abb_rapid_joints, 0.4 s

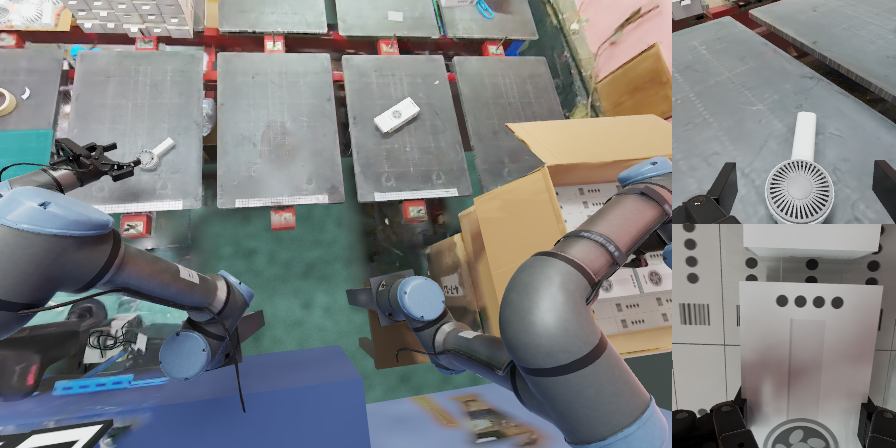R joints -161 -89 -97 -84 90 24, 33 -804 289, 0 0 -100, -99 11 0, 63. L joints -43 -116 -113 -44 33 94, 620 456 100, 59 -59 -55, -71 -70 0, 88. Camera 79 3 986, 21 -15 -97, -22 -97 11
T_ROB_R: MoveAbsJ [-160.7,-89.0,-96.9,-83.9,90.2,24.4], vmax, fine, tool0;
T_ROB_R: g_MoveTo 62.5;
T_ROB_L: MoveAbsJ [-42.6,-116.3,-113.4,-44.3,33.2,93.9], vmax, fine, tool0;
T_ROB_L: g_MoveTo 87.6;

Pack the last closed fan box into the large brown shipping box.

T_ROB_R: MoveAbsJ [-160.9,-89.1,-97.8,-82.8,90.3,24.3], vmax, fine, tool0;
T_ROB_R: g_MoveTo 21.7;
